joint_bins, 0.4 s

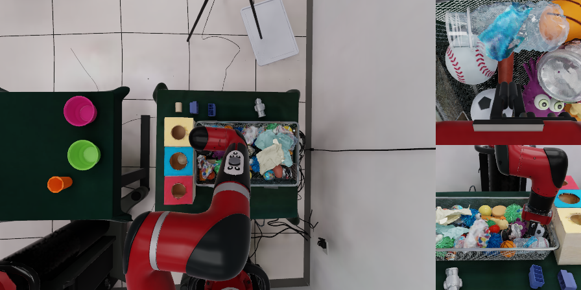R joints 1 -19 -10 79 3 33 108, 651 66 61, -3 -13 -99, -23 -96 14, 0. Camera 628 50 1036, 1 -2 -100, -2 -100 2

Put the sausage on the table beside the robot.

128 134 128 124 128 126 129 182
